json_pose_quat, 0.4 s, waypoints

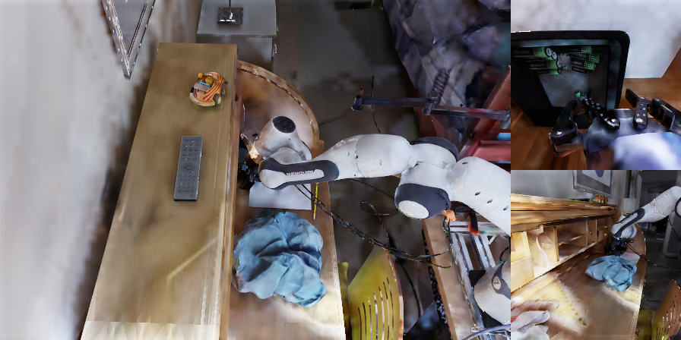R 747 -428 24, 36 -11 -92, 10 99 -8, 72. Camera 701 466 1209, 0 -62 -79, -100 -2 1
{"arm": {"position": [0.747, -0.428, 0.024], "rotation": [0.188, 0.040, 0.980, -0.048], "gripper": 0.072}}

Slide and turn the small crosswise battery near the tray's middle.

{"arm": {"position": [0.713, -0.406, 0.028], "rotation": [0.176, 0.026, 0.984, -0.030], "gripper": 0.081}}
